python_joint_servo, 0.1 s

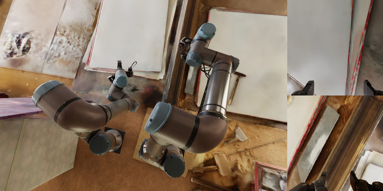R joints 79 -63 87 -114 -85 -38, 671 -192 254, 3 9 -100, -47 88 7, 46. L joints 67 -68 137 -180 -54 -119, 542 307 155, 48 43 -76, -82 -9 -57, 88. Camera 213 -87 1136, 16 15 -98, 23 -97 -11
right.servo_j([1.377, -1.099, 1.511, -1.982, -1.480, -0.670])
right.gripper.move(0.046)
left.servo_j([1.176, -1.184, 2.394, -3.138, -0.951, -2.070])
left.gripper.move(0.088)

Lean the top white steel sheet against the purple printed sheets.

right.servo_j([1.501, -0.995, 1.558, -2.131, -1.421, -0.981])
right.gripper.move(0.045)
